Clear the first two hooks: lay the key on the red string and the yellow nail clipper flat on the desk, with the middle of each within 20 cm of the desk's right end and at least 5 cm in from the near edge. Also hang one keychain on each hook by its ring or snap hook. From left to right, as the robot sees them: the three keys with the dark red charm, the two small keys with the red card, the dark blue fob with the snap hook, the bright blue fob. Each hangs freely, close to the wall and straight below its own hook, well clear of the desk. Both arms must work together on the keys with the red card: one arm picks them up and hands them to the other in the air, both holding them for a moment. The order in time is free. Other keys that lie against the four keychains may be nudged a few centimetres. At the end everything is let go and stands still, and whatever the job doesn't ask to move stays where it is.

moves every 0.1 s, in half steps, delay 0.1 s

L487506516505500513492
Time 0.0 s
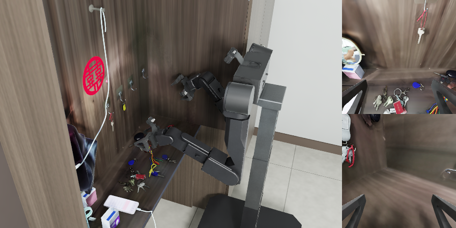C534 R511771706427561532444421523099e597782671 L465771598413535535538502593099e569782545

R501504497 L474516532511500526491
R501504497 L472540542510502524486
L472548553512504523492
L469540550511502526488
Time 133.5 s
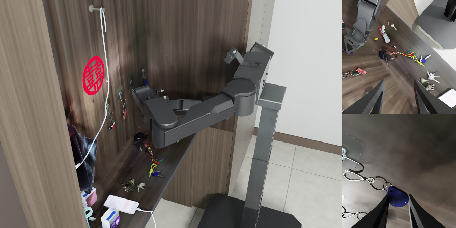C534 R457776691408501538521585548029e578774679 L482742602520583552537543418045e499685511

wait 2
R497494503
R495490504
R493490503
R490492502
R489500500
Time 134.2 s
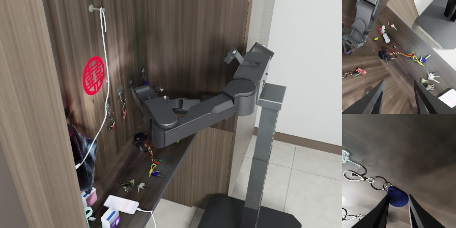C534 R456775692408500538520585549029e577774680 L482742602520583552537543418045e499685511

R488502498
R488508498e489492509
R488510498e488490512
R488512503
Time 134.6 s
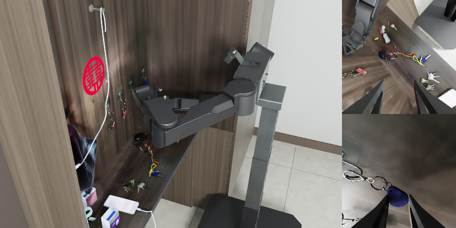C534 R454775692408501539521585548029e576773681 L482742602520583552537543418045e499685511

R495512509
R495516504
R494512502
R491512504
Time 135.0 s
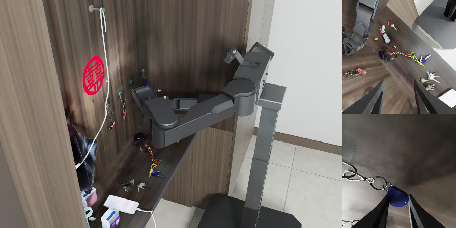C534 R453777693408501538521585548029e574772682 L482742602520583552537543418045e499685511

R494508500
R497506499
R500504496
R500504496
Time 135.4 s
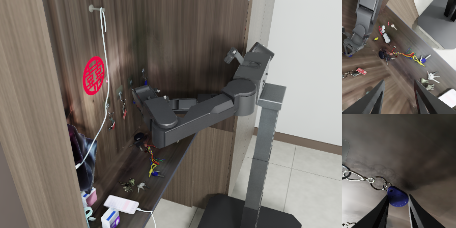C534 R452778694408501538521585549029e573771682 L482742602520583552537543418045e499685511

R500504496
R500504496
R500504496
R500504496
R501504497
hold
hold
R499500498500500500518
R499500498500500500518
R499500498500500500517
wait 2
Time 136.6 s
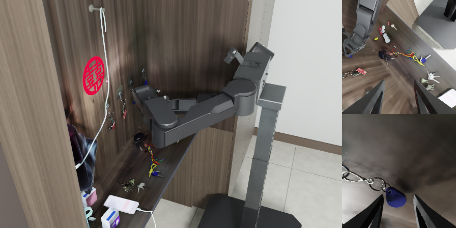C534 R452778694408501538521585549045e573771682 L482742602520583552537543418045e499685511

R498498496
hold
R516498491
R532498484
R549492477
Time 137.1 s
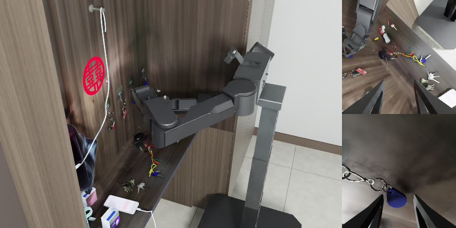C534 R452778693408501539521585548045e574772682 L482742602520583552537543418045e499685511

R558500478
R545496483
R537490495
R532490500
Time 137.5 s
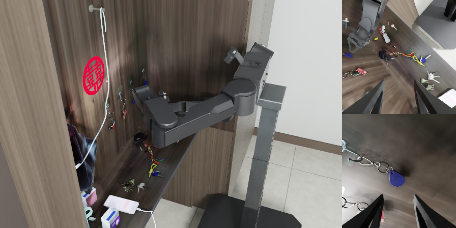C534 R461779688408501538521586547045e582776679 L482742602520583552537543418045e499685511

R532490498
R529500497
R523500499
R520494502
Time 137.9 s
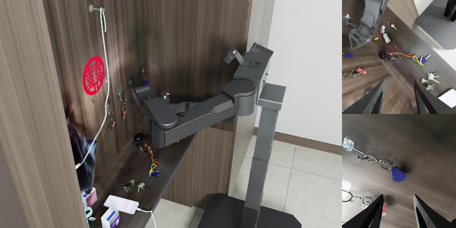C534 R465779686408501538520586547045e586777678 L482742602520583552537543418045e499685511

R521494504
R522496502
R520498502
R515498505e513498516
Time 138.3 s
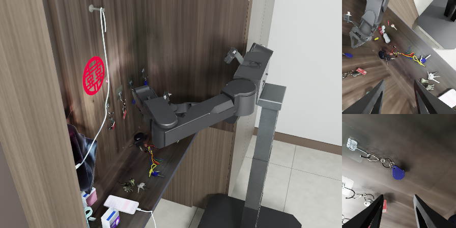C534 R468779685408501538520586547045e589778678 L482742602520583552537543418045e499685511

R509496507e508498518
R506496508
R504492509
R503492507
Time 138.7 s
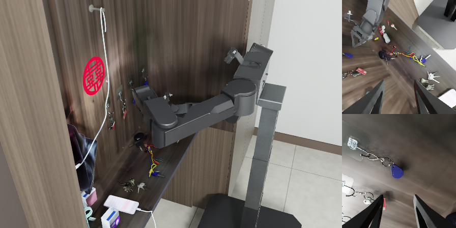C534 R469779685408500538520585548045e590778679 L482742602520583552537543418045e499685511

R503494507
R503496507
R502498504
hold
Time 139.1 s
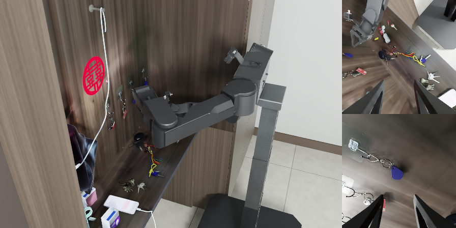C534 R470779686408500538520585549045e590778680 L482742602520583552537543418045e499685511

hold
hold
hold
hold
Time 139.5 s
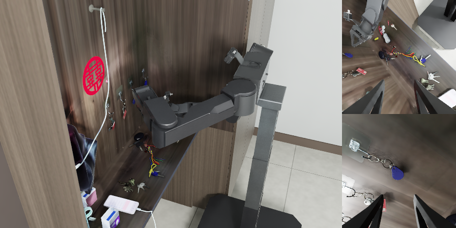C534 R470779686408500538520585549045e590778680 L482742602520583552537543418045e499685511

hold
hold
hold
hold
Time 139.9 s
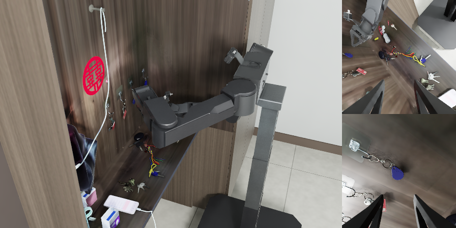C534 R470779686408500538520585549045e590778680 L482742602520583552537543418045e499685511

hold
hold
hold
hold
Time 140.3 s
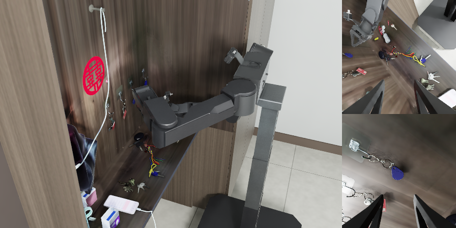C534 R470779686408500538520585549045e590778680 L482742602520583552537543418045e499685511

done
